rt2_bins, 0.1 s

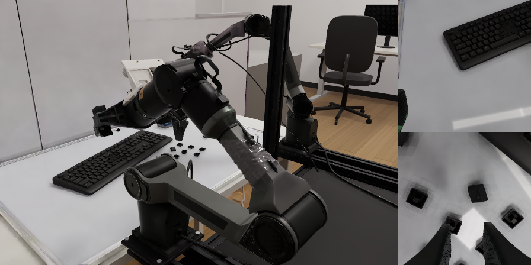R 302 -63 70, 5 4 -100, 78 -62 1, 24. L 103 291 253, 83 -10 -55, -15 -99 -5, 100. Camera -427 667 480, 61 -70 -36, -75 -66 0

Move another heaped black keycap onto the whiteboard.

0 128 122 128 129 127 114 195 128 128 128 128 128 128 0
